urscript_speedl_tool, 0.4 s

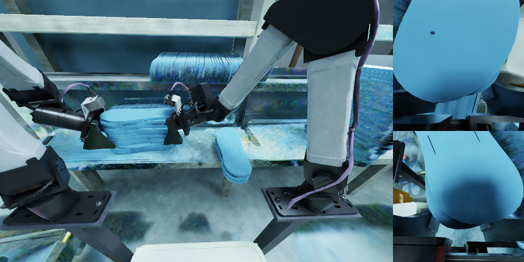R -105 301 413, -91 41 9, 10 2 99, 86. L -313 294 381, 80 50 33, 37 2 -93, 87. Camera 351, 1 56 83, 100 -2 0

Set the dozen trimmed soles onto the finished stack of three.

speedl(in_tool([-0.030, -0.014, -0.050, 0.08, -0.09, -0.01]), a=5) # right
rq_move(0) # right
speedl(in_tool([-0.007, -0.017, -0.094, 0.01, -0.39, 0.04]), a=5) # left
rq_move(0) # left
